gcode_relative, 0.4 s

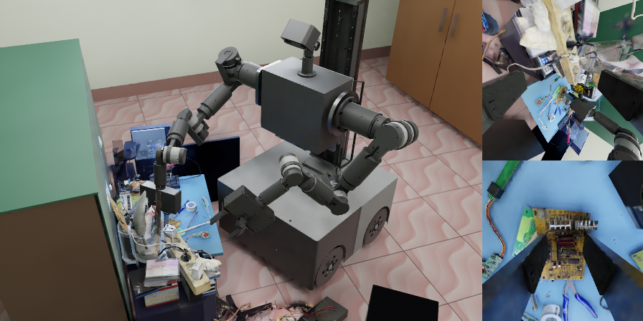R 607 -242 52, 14 5 -99, 34 -94 0, 38. L 580 89 222, 55 -50 -67, 50 -45 74, 86. Base. Camera 1394 989 1324, -58 -58 -56, -71 71 0

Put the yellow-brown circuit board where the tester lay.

T1 G91 G1 X-0.8 Y0.9 Z-14.5 A0.1 B0.1 C0.0 S36.1
